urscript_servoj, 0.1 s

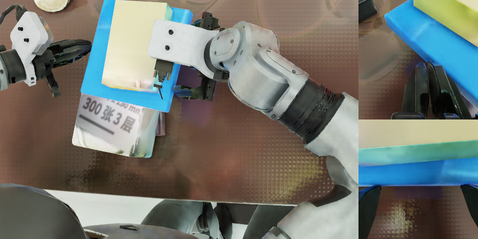R joints -77 -53 45 -11 50 53 44, 290 -11 128, 10 68 -73, 98 -17 -3, 82. L joints -44 76 -11 -11 -52 53 -47, 311 156 140, 42 -64 -65, -82 -57 3, 3. Camera 149 -198 721, 8 30 -95, 7 -95 -30
servoj([-1.3355, -0.9245, 0.7820, -0.1916, 0.8695, 0.9263, 0.7701]) # right
rq_move(0) # right
servoj([-0.7656, 1.3242, -0.2007, -0.1998, -0.9060, 0.9177, -0.8123]) # left
rq_move(246) # left

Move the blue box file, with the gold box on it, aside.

servoj([-1.3588, -0.9169, 0.7910, -0.1125, 0.8122, 0.8261, 0.8482]) # right
servoj([-0.8851, 1.2432, -0.2963, -0.1479, -0.8577, 0.9258, -0.8507]) # left
rq_move(243) # left
